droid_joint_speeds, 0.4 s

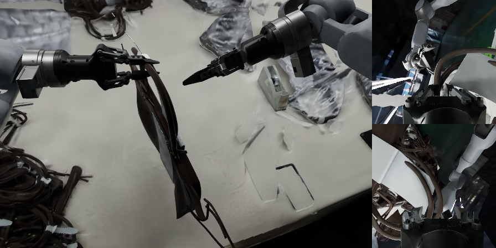R joints -104 -53 68 83 -49 45 68, 449 -16 614, -16 94 -28, -68 10 73, 70. L joints -29 -35 50 -78 -54 -47 60, 505 45 610, -7 -99 -9, -32 11 -94, 22. Camera 95 44 1008, 54 -9 -83, -16 -99 0

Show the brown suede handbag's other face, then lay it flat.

[0.00, -0.17, -0.14, -0.10, -0.04, -0.07, 0.26, 0.31, 0.21, -0.13, -0.34, 0.13, -0.11, 0.00, 0.35, 1.00]
